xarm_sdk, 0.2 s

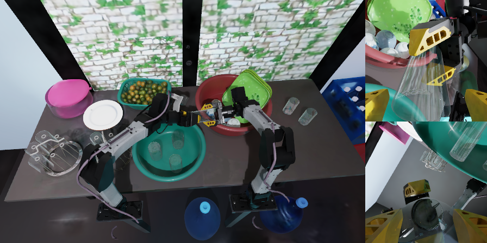R 350 -112 242, 4 97 -24, -83 -10 -56, 54. L 329 -56 269, 22 -89 -39, -65 -43 62, 83. Camera -197 4 995, 57 -1 -82, -6 -100 -3
right.set_servo_cartesian([349.9, -112.4, 242.1, -113.5, 52.8, -21.5])
right.set_gripper_position(491)
left.set_servo_cartesian([328.8, -55.6, 269.2, 122.0, -43.0, -9.0])
left.set_gripper_position(749)

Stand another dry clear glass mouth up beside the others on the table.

right.set_servo_cartesian([356.2, -119.7, 245.3, -112.4, 52.6, -20.5])
right.set_gripper_position(124)
left.set_servo_cartesian([327.6, -45.1, 275.7, 122.2, -43.5, -8.6])
left.set_gripper_position(756)
